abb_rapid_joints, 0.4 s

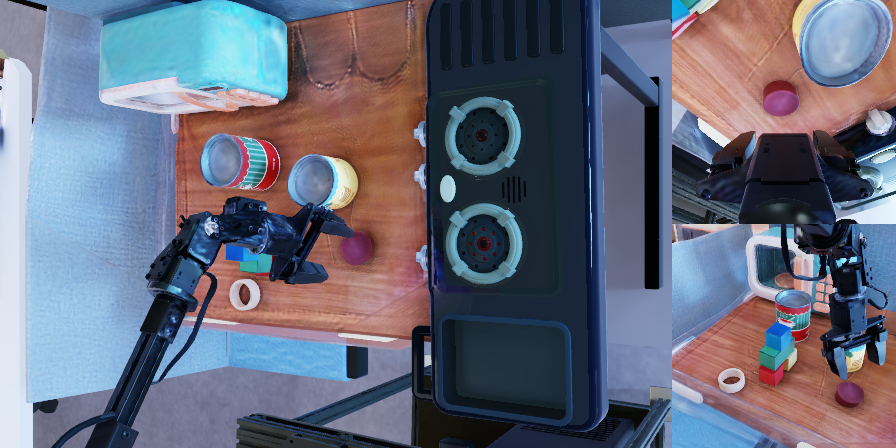R joints -1 18 12 -19 68 -49, 322 -51 78, -14 -30 -94, 84 -55 5, 51. Camera 364 -489 755, -2 53 -85, 3 -85 -53
MoveAbsJ [-0.9,17.7,11.8,-19.0,67.9,-49.3], vmax, fine, tool0;
g_MoveTo 51.2;

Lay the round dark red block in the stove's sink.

MoveAbsJ [0.5,20.3,14.3,-22.5,63.4,-52.4], vmax, fine, tool0;
g_MoveTo 51.6;
